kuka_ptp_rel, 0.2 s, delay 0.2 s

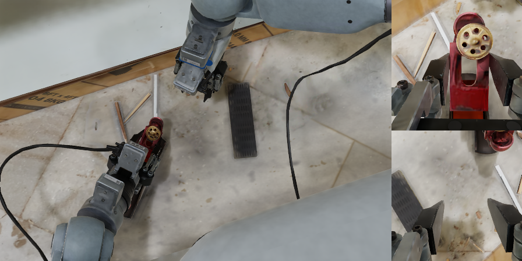R joints -6 63 -63 78 -4 1 -66, 347 -22 136, -28 23 -93, 66 75 -1, 45. L joints 92 -68 -14 -94 3 7 20, 300 85 80, 58 -52 -63, -67 -74 0, 37. Camera 115 49 1191, 15 -5 -99, -30 -95 0

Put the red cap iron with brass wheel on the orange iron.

R: GRIP(45.9)
L: PTP_REL {A1 -0.17, A2 -0.09, A3 0.11, A4 1.10, A5 0.06, A6 -0.91, A7 -0.08}
L: GRIP(0.0)
